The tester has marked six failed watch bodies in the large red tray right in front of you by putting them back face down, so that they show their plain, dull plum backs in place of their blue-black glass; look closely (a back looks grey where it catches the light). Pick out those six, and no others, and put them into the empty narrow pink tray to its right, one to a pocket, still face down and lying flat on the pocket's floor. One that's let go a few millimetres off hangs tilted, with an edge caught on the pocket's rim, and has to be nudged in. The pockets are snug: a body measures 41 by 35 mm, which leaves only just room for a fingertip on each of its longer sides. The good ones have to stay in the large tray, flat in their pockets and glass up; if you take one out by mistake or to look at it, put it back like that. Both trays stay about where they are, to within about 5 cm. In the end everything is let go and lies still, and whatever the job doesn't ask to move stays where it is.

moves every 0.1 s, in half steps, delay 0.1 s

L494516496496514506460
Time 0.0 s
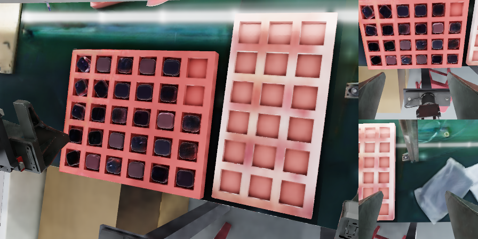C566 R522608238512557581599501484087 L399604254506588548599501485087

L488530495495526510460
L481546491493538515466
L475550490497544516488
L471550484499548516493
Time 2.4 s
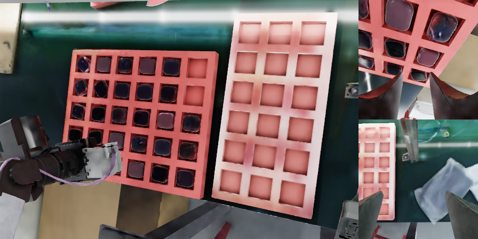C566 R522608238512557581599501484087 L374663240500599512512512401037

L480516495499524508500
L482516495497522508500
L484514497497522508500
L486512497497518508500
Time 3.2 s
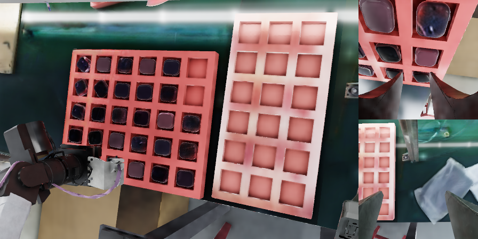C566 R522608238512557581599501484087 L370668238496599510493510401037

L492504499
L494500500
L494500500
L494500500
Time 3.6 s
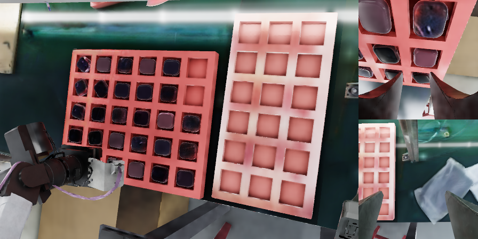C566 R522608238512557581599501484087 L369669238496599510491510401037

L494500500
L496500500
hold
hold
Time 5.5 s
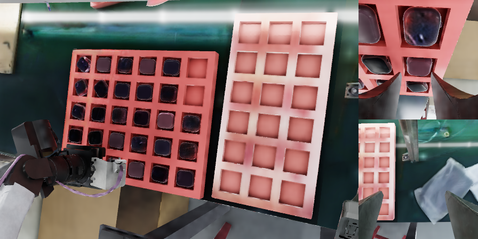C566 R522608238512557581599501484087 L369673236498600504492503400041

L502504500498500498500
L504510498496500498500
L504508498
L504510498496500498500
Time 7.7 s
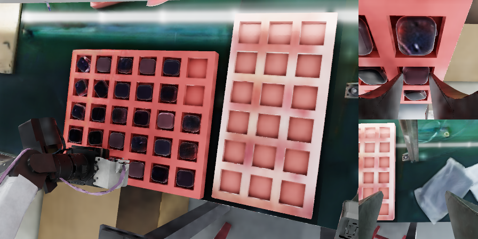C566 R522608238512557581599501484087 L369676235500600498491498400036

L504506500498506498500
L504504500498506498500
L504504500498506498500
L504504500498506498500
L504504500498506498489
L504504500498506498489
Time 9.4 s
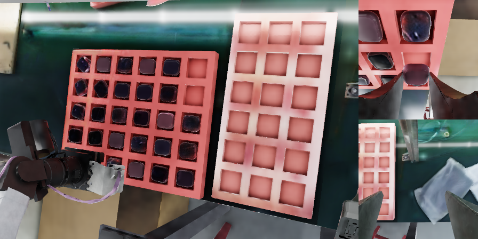C566 R522608238512557581599501484087 L374666235499600501487501401035

L581466504512496499490
L558474500510492499490
L560482494506490498490
L569488487504490498490
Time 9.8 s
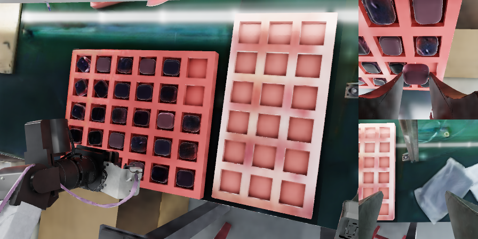C566 R522608238512557581599501484087 L385662237500600505484505401035

L583488484504492498490
L559488486504490498490
L559490484504488498490
L567492483504490498490
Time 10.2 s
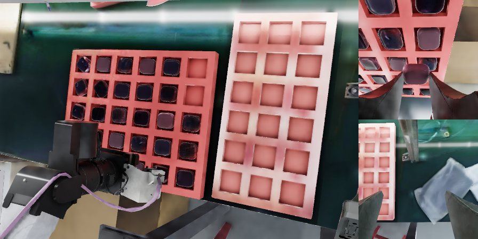C566 R522608238512557581599501484087 L398662236501600505484505401035

L581492484504492498490
L557492488504490498490
L557494490504488498490
L568494491504490498490
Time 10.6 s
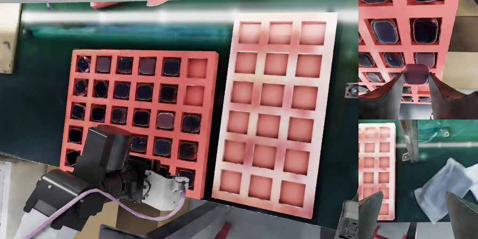C566 R522608238512557581599501484087 L409662233502600504485504401035

L582492494504492498490
L562486504508490497490
L567484509510490495490
L577484509510492495490
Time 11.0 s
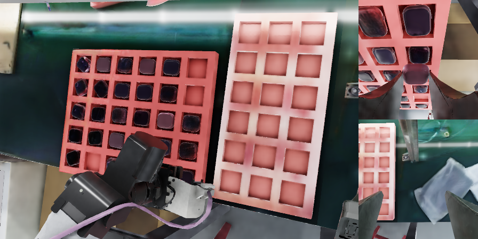C566 R522608238512557581599501484087 L420664230501600501485501401035

L591486508510494493490
L569484509510492493490
L569484507510492493490
L579486506508492493490
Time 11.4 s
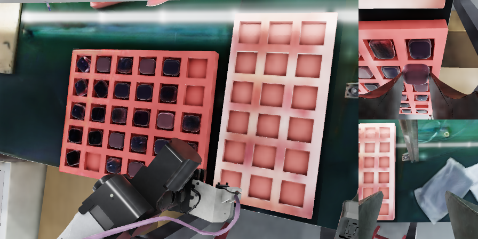C566 R522608238512557581599501484087 L431665229502600502486502401035

L595488505508494493490
L573486505508494493490
L567488505507494491490
L565490505509494491490
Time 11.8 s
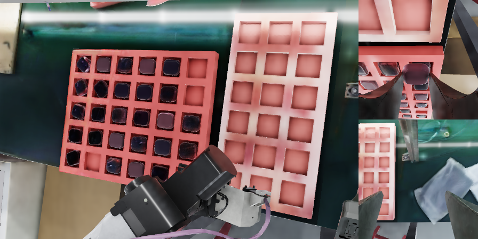C566 R522608238512557581599501484087 L442666228502600501486502401035

L569494507507496491490
L555490506508496493490
L547492509507496491490
L543492509507498491490
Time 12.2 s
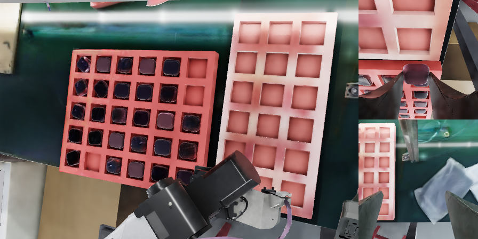C566 R522608238512557581599501484087 L450668227503600502488502401035

L541494507507498491490
L537492507505500492490
L535490508505500492490
L533492510505502492490
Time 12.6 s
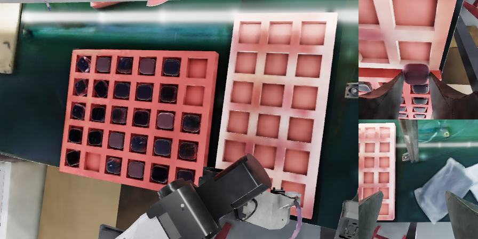C566 R522608238512557581599501484087 L453669227504600502489503401035

L535494508505504492490
L533494508506504494490
L529490508506504494490
L525486508508502493490
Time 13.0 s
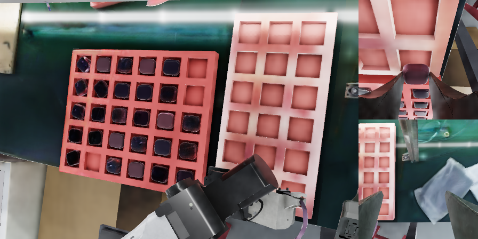C566 R522608238512557581599501484087 L455671226504600502488502401035

L523482510507502491490
L521482511507502491490
L521482511508502493490
L519482509506502494490
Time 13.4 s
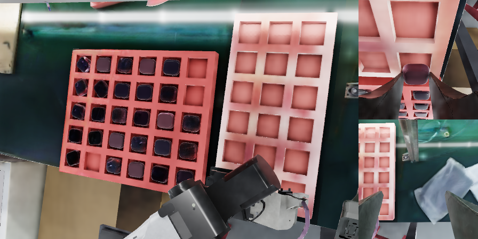C566 R522608238512557581599501484087 L456671226505600502487503401035

L517484509506502494490
L511488507504500496490
L504492504
L502492502
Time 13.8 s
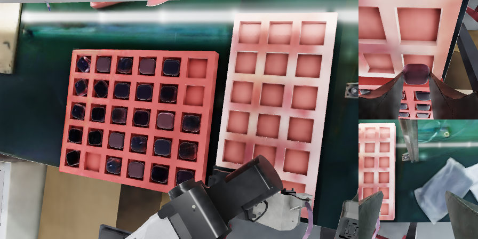C566 R522608238512557581599501484087 L458670227507600504487504401035

L500494502
L500494502
L500494502
L500494502
L500494502
L500496502
hold
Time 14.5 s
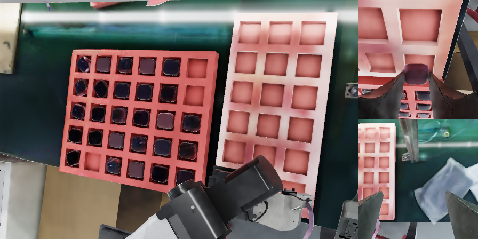C566 R522608238512557581599501484087 L458670227508600504487505401035

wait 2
L496508498498504504490
L494516498498506506490
L494518498497508508490
L492524497495508510490
L490530495495508510490
L490534495493506513490
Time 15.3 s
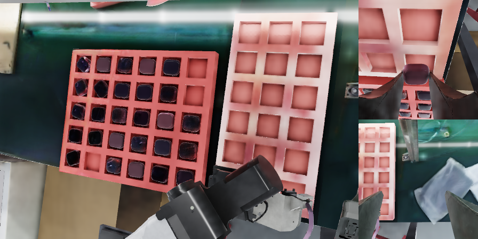C566 R522608238512557581599501484087 L458670228508600504486505401035

L487538493491506515490
L487534493493506513490
L490528495495504510490
L492522495495504508490
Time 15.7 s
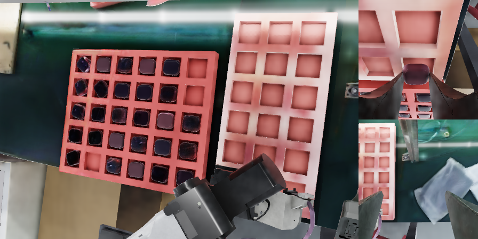C566 R522608238512557581599501484087 L458672227505600502485503401035

L492522495495504508490
L492522495495504508490
L492522495497504508490
L494518496496504506490
L494510496
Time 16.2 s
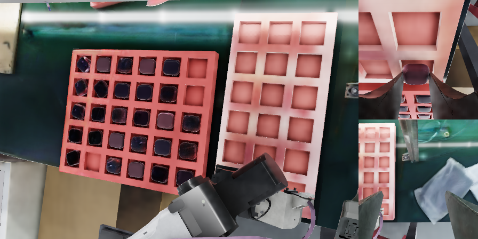C566 R522608238512557581599501484087 L457673227503600501485502401035

L496506498
L496504498
L496504498
L496504498
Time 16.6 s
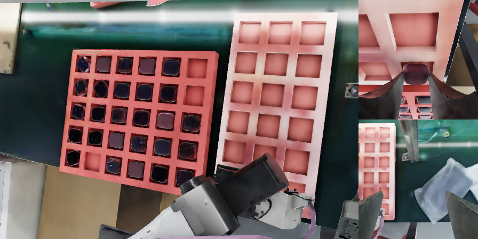C566 R522608238512557581599501484087 L457674227502600501483501401035

L496504498
L496502498
L496502498
L496502498
L496502498
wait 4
L500500500500500500514
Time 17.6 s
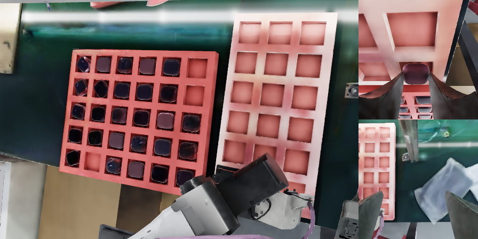C566 R522608238512557581599501484087 L457674227501600500483501401035

L500500500500500500507
hold
hold
hold
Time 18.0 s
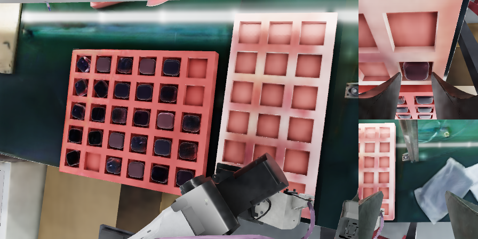C566 R522608238512557581599501484087 L457674227501600500483501401042

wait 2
L506476504505500492500
L513454507511500485500
L513438509511500485500
L513426509509500487500
L492434525505500492500
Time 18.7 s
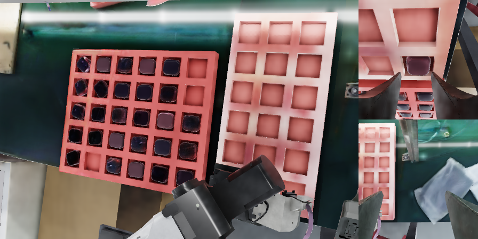C566 R522608238512557581599501484087 L457671227504600502483503401042

L475436548507498491500
L477448548507500491500
L470458556509500491500
L462466559507502491500
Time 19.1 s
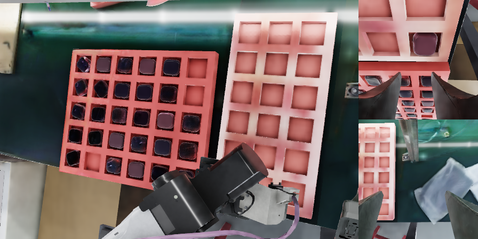C566 R522608238512557581599501484087 L452666231503600503484503401042

L448468564508502493500
L442472564506504494500
L440476562506506496500
L440478560504506496500
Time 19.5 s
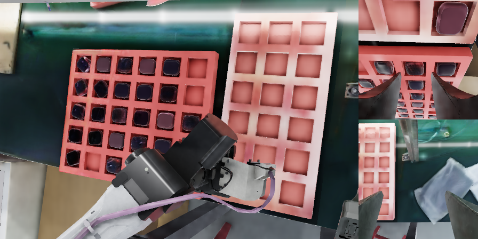C566 R522608238512557581599501484087 L443664241504600504486505401042

L440478558504506496500
L442478560504506496500
L444480562506506494500
L447480566506506494500
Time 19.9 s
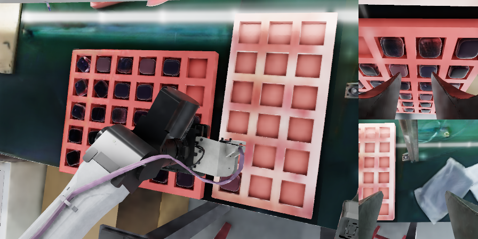C566 R522608238512557581599501484087 L431664249502600504487504401042

L447484568504506496500
L449488568504506496500
L445490566502506496500
L442490564502506496500
